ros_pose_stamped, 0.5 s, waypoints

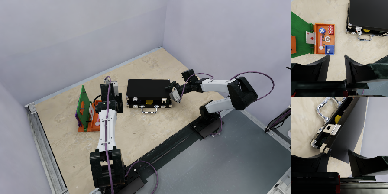R 267 -227 80, 52 62 -59, 71 6 70, 65. L 290 152 190, 59 -35 -73, -51 -86 0, 50. Camera -248 336 980, 50 -36 -78, -58 -82 1
right_pose: {position: {x: 0.2673, y: -0.2266, z: 0.0798}, orientation: {x: 0.514, y: 0.727, z: 0.454, w: 0.037}}
right_gripper: {position: 0.0652}
left_pose: {position: {x: 0.2898, y: 0.1520, z: 0.1904}, orientation: {x: 0.897, y: -0.246, z: 0.354, w: 0.097}}
left_gripper: {position: 0.0505}

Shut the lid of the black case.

right_pose: {position: {x: 0.2571, y: -0.2366, z: 0.0775}, orientation: {x: 0.486, y: 0.736, z: 0.462, w: 0.089}}
right_gripper: {position: 0.0654}
left_pose: {position: {x: 0.2898, y: 0.1520, z: 0.1905}, orientation: {x: 0.897, y: -0.247, z: 0.354, w: 0.096}}
left_gripper: {position: 0.0503}
